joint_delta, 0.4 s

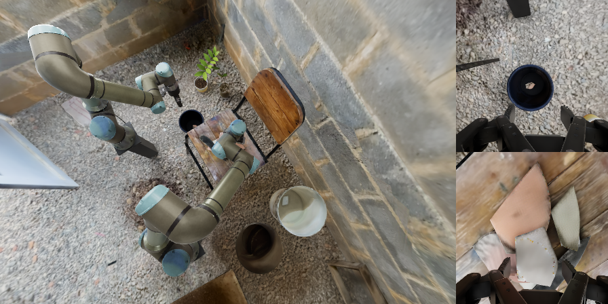R joints 111 -56 90 -114 -80 -117, 502 5 469, -23 10 -97, -66 -75 8, 78. L joints 80 -75 133 -147 -96 0, 418 423 422, -4 -8 -100, 16 98 -9, 70. Camera 387 -241 1620, 10 16 -98, 84 -54 -1

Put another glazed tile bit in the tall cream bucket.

R501497501502500501471 L500500500500500500501
